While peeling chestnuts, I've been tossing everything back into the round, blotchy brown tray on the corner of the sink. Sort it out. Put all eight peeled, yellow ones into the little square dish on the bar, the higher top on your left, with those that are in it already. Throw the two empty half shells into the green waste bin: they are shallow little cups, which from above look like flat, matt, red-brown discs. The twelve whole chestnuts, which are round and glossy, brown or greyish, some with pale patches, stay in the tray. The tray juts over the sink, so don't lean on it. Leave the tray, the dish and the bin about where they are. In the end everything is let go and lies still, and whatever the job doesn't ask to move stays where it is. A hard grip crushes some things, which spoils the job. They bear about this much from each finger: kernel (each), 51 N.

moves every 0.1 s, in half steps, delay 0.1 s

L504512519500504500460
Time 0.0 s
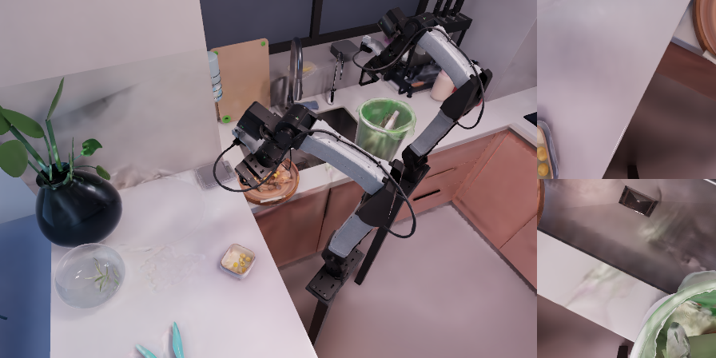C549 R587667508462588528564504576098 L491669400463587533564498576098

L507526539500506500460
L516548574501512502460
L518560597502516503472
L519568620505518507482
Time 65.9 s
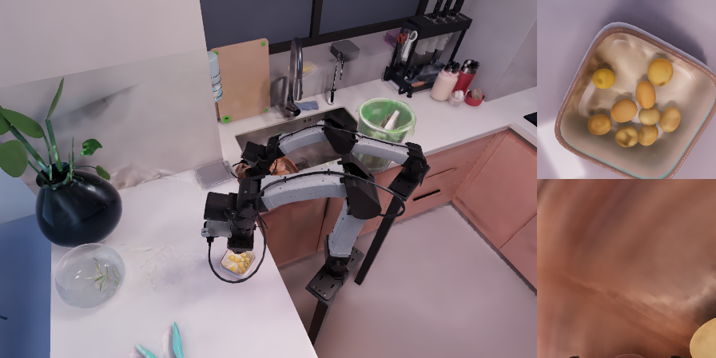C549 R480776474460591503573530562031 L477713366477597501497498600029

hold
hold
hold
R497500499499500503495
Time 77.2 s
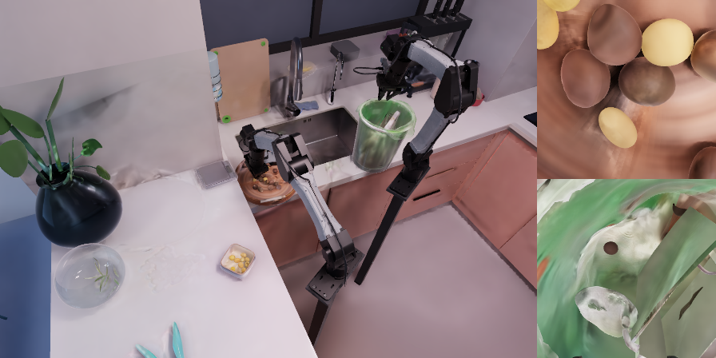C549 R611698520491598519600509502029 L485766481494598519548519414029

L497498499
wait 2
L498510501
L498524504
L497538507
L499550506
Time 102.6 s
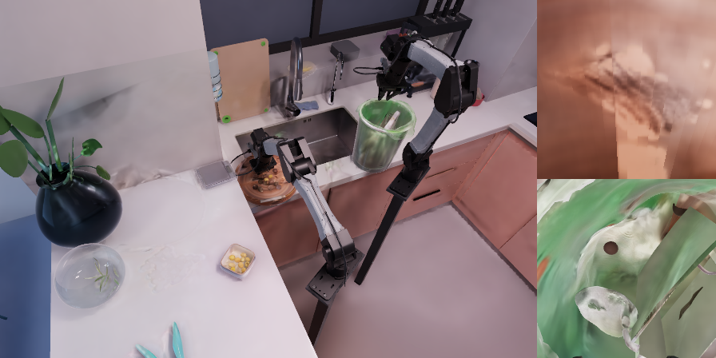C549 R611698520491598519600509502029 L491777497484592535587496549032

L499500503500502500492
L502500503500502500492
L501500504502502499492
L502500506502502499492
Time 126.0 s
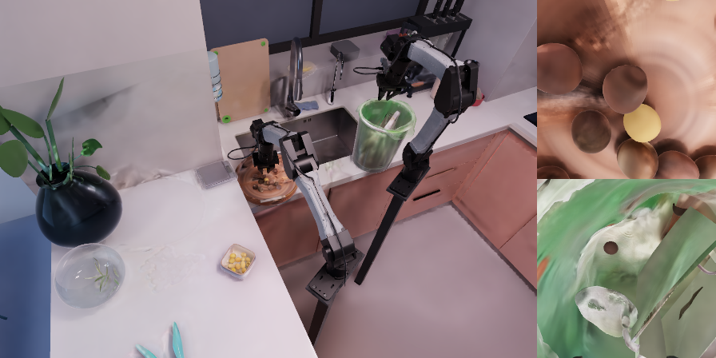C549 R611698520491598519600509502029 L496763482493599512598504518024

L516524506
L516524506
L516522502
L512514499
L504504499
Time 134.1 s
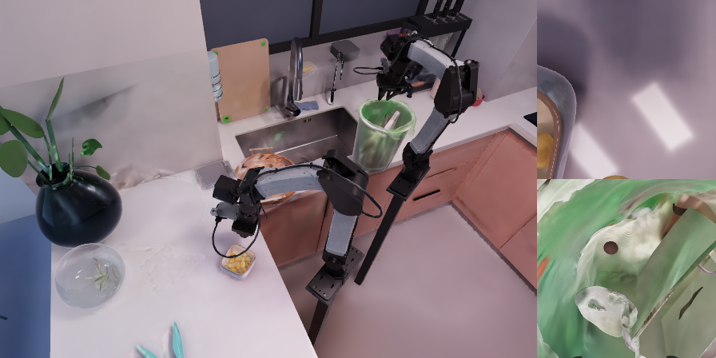C549 R611698520491598519600509502029 L480728384481598501520502598017

L490496439503492508500
L490496449503496508500
L492496460503502508500
L495496467503504508500
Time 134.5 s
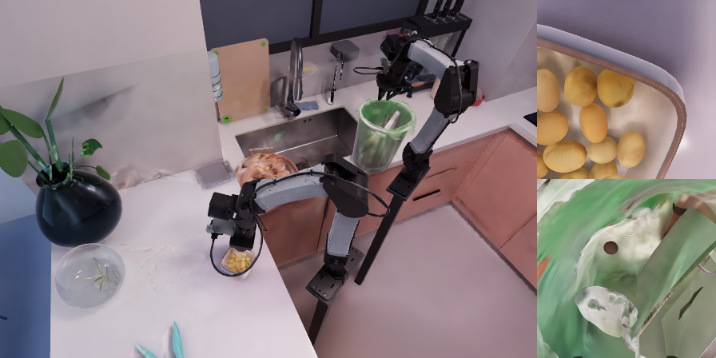C549 R611698520491598519600509502029 L478728373481598500510502599017

L496498473502506506500
L499498477500508507500
L498498482500508507500
L500498486500508507500
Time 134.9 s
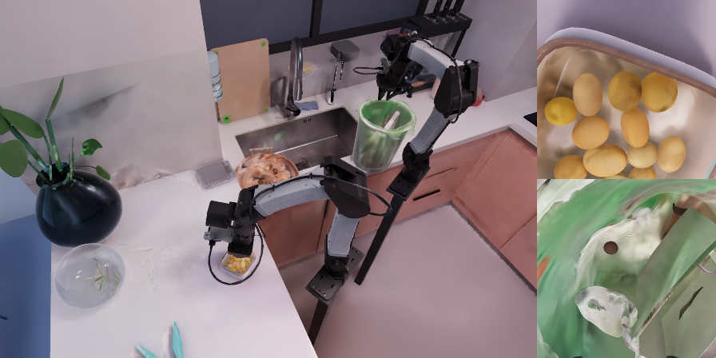C549 R611698520491598519600509502029 L477728369480598500510502599017

L499496491502506506500
L501496494502506506500
L502496499502506506500
L502496499502504506500
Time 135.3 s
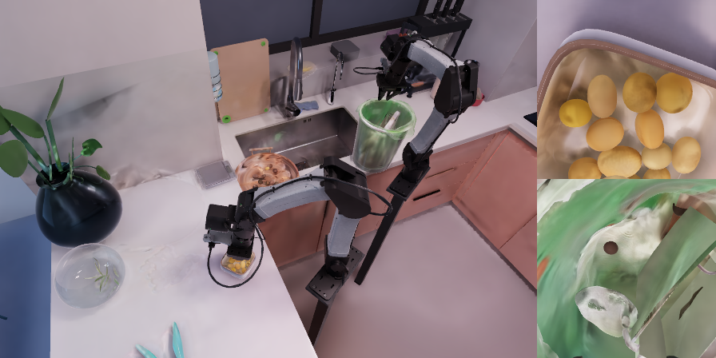C549 R611698520491598519600509502029 L477728367480598501511502599017

L502496499502504506500
L502496499502504506500
L500496500501504504500
L498494501
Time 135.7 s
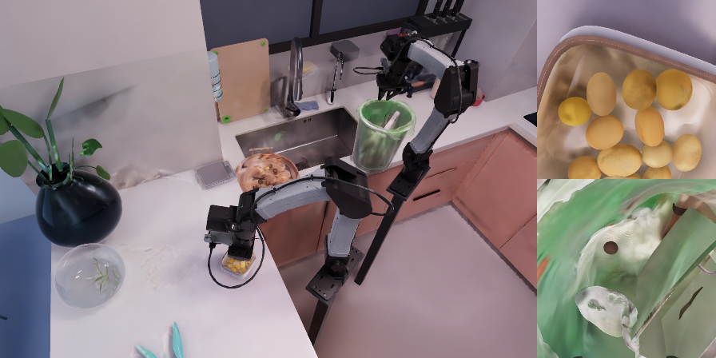C549 R611698520491598519600509502029 L477729367479598501512501599017

hold
hold
hold
hold
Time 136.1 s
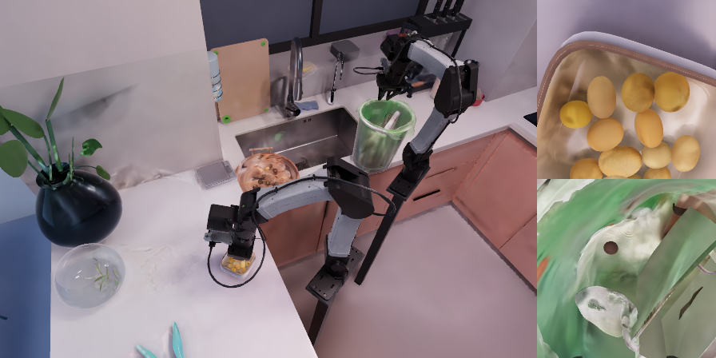C549 R611698520491598519600509502029 L477728367477597502513501599017

hold
L501514509
L501526516
L500538517
L497544517
L493542512
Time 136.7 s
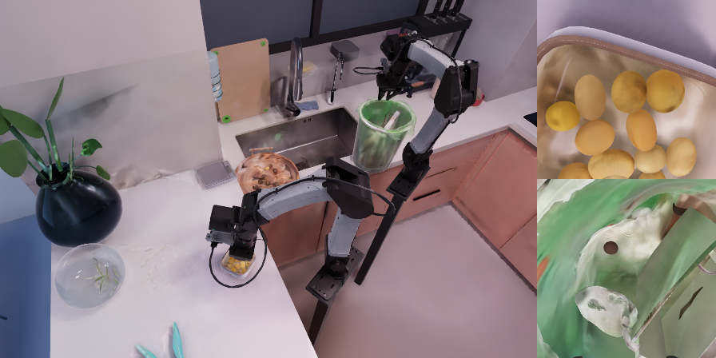C549 R611698520491598519600509502029 L478731368477597502514501599017

L495540506
L493526505498496501514
L495516503498496501512
L495496503499496498507
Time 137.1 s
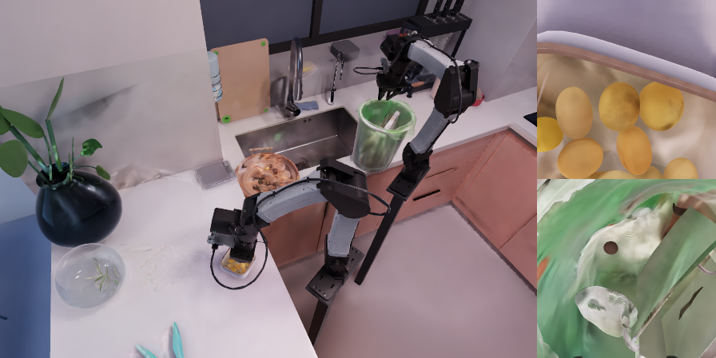C549 R611698520491598519600509502029 L478735369477597502514501599024

L497478502
L501454516499500498500
L500430529
L509436574496526505500
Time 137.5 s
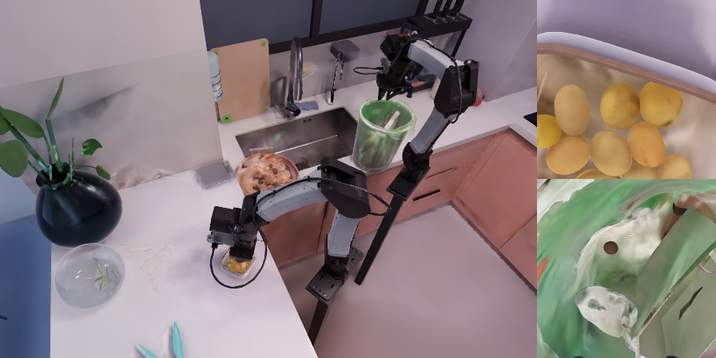C549 R611698520491598519600509502029 L477732370477597503515501599028

L519456610493550507500
L530482637488568508500
L531494641487576509500
L524498638486578512500
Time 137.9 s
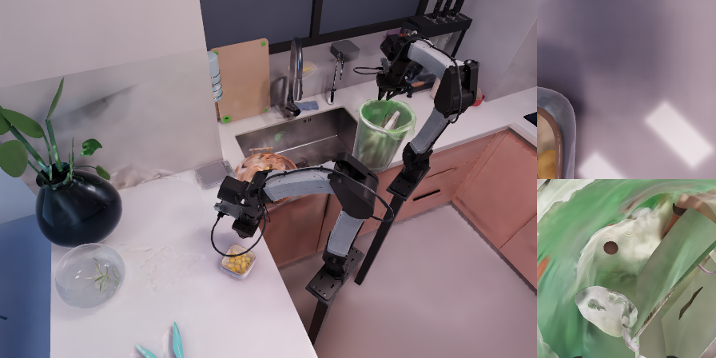C549 R611698520491598519600509502029 L481726389474596508542503591028

L517500639487578516500
L509508644488578518500
L505512649489580520500
L503520650490582521500
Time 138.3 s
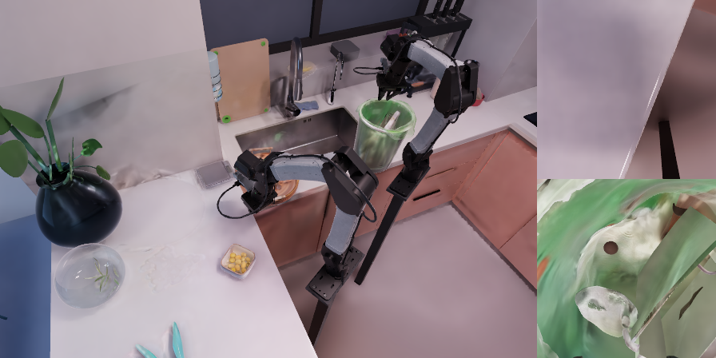C549 R611698520491598519600509502029 L489728412475596515576510564028

L503524653492582520500
L503532653493584522500
L505536656493584522500
L506544655493586522500
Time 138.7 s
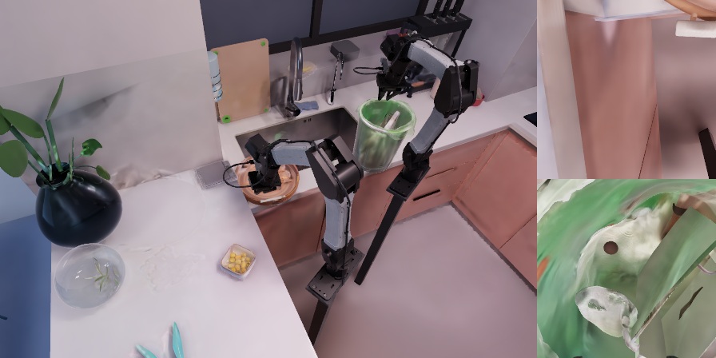C549 R611698520491598518600509502029 L492733434477595522595518525028

L509548656493586522500
L511554655495588521500
L514558652494590519500
L519560652494590519500
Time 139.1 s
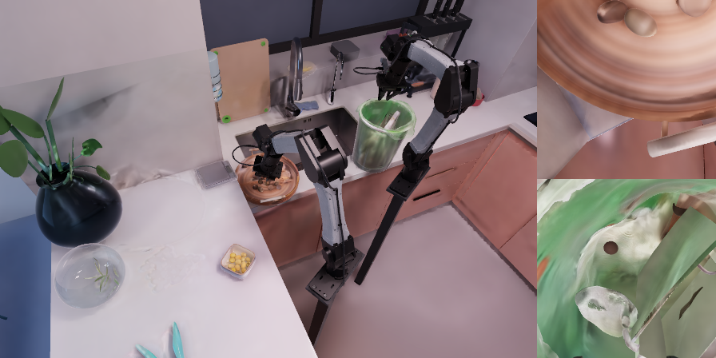C549 R611698520491598518600509502029 L495741457480594527595526481028

L523562651494590516500
L527560636493584514500
L528558619491578511500
L527556590490562507500
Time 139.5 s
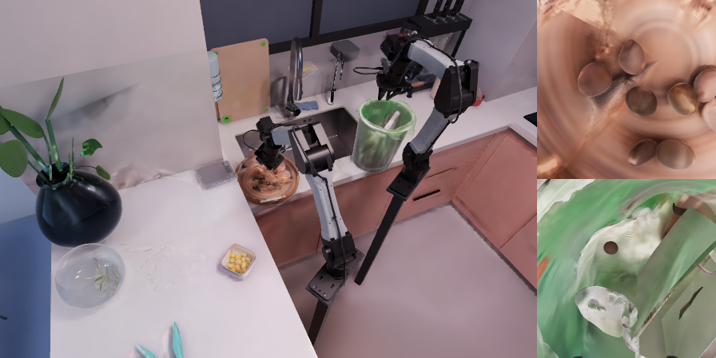C549 R611698520491598518600509502029 L497750480484593534576533444028

L525556572491548504500
L523560547490530500500
L521562534492518498500
L518562519491510497500
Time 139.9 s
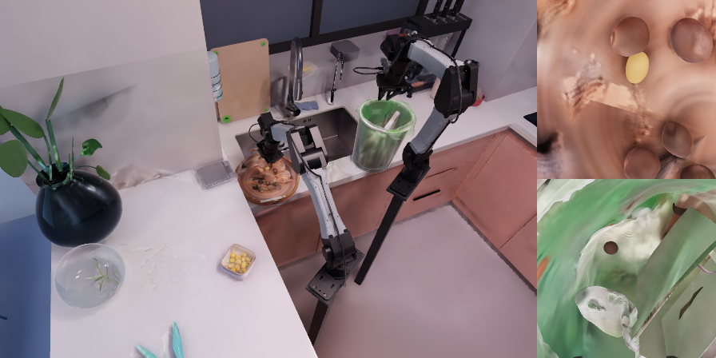C549 R611698520491598518600509502029 L498755493488593536560535428028

L515558514492506496500
L513552513495504496500
L512548511495504496500
L513542508495504496500
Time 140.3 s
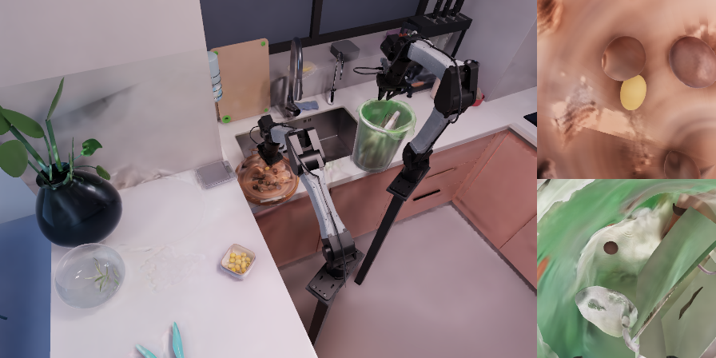C549 R611698520491598518600509502029 L498761494489593534558534426028

L512540511
L513534505
L515532504
L514528503
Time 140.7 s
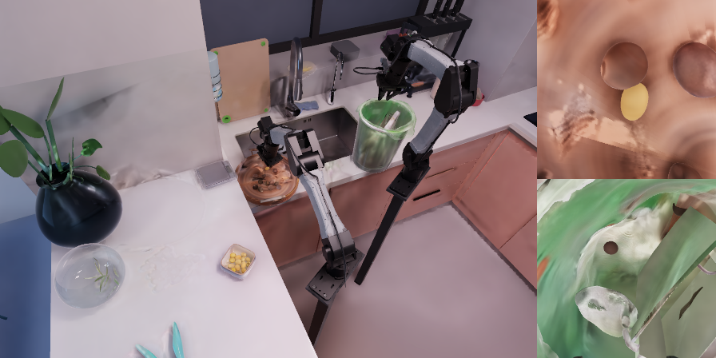C549 R611698520491598518600509502029 L498763495489593534558534426028

L514528503
L516528502
L516528502
L514526500
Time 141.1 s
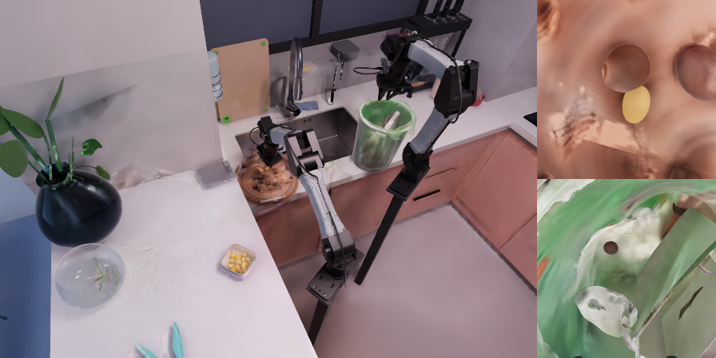C549 R611698520491598518600509502029 L498763496489594534558533425028

L512516499
L506504501
L499496503
L497494502
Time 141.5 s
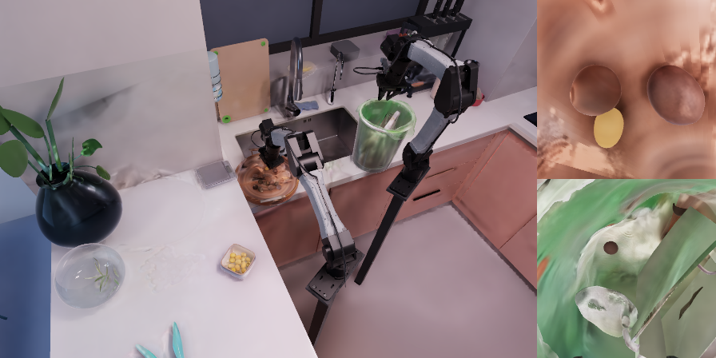C549 R611698520491598518600509502029 L500767495491594532557531424028

L498496501
L498496501
L497496499
hold
L498496501
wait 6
L494508502501504502500
L491516504501508504500
L489524505501510504500
L492532506499512506500
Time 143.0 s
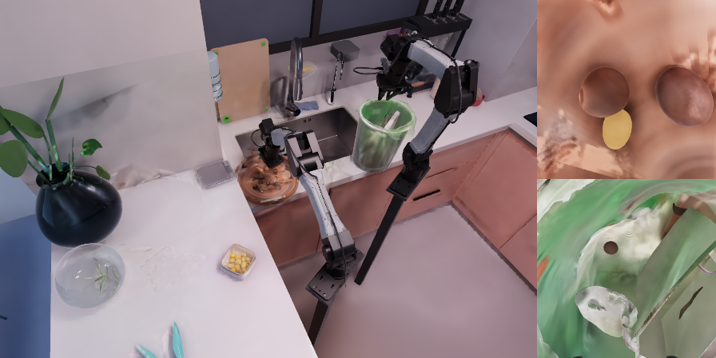C549 R611698520491598518600509502029 L500766496491594533556532423028

L492540506498510504500
L492544506497510502500
L493540505497506502500
L493536505
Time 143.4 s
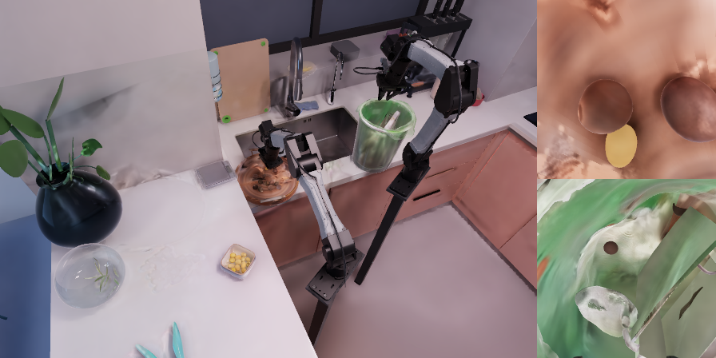C549 R611698520491598518600509502029 L499770498491594533551533421028

L494532502
L494530502
L496530501
L494530502
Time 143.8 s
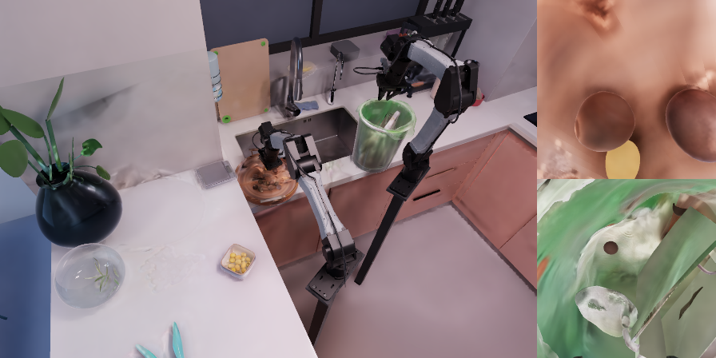C549 R611698520491598518600509502029 L499772499491594533551533420028

L492530503
L493530505
L494528499
L497526492
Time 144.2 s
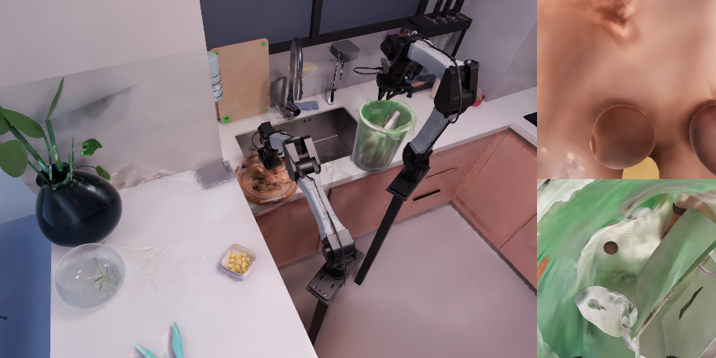C549 R611698520491598518600509502029 L498773501490593535550535421028

L500524486493500497500
L501522487493500497500
L499522488494500499500
L499522488494500499500
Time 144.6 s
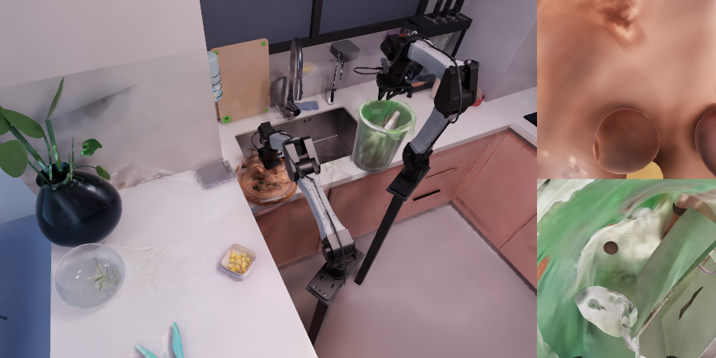C549 R611698520491598518600509502029 L498774501490593535550535421028

L499520488
L499516491
L497506495
L496502498
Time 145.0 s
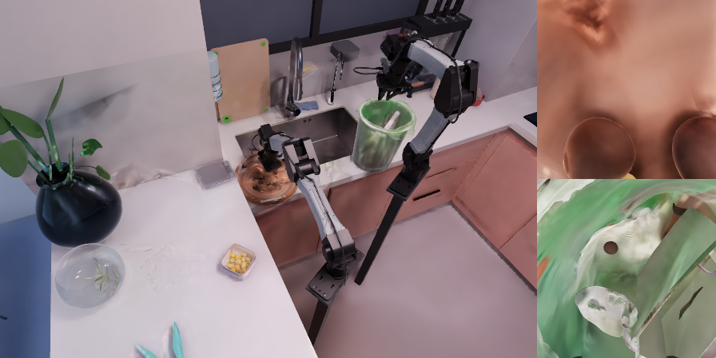C549 R611698520491598518600509502029 L498776500491594533550533420028

L496500498
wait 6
L500500500500500500495
L500500500500500500495
L500502500500500500492
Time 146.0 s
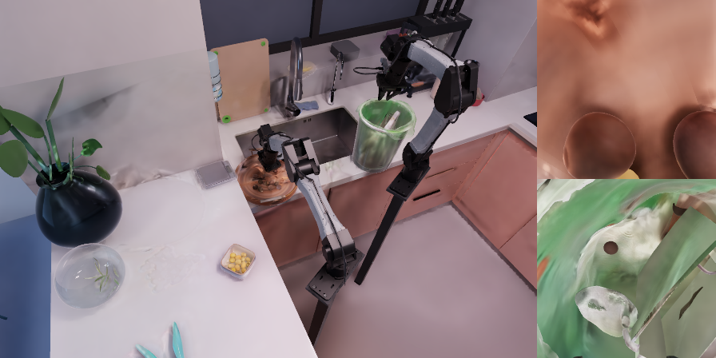C549 R611698520491598518600509502029 L498776500491594533550533420025

L500500500500500500492
L500500500500500500492
L500500500500500500492
L500486500500500500493
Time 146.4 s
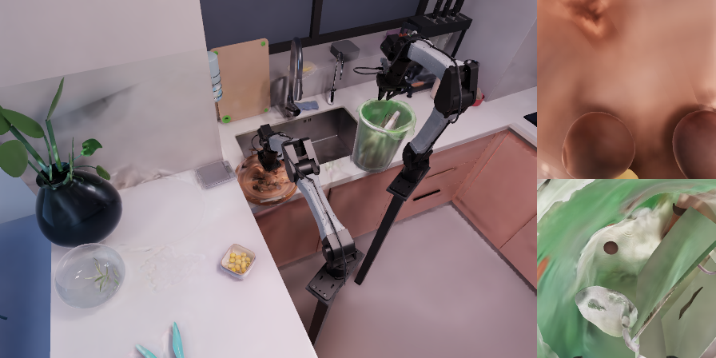C549 R611698520491598518600509502029 L498776500491594533550533420014

L499472503500500500495
L497448499500500500495
L494424499
L493416493503496501500
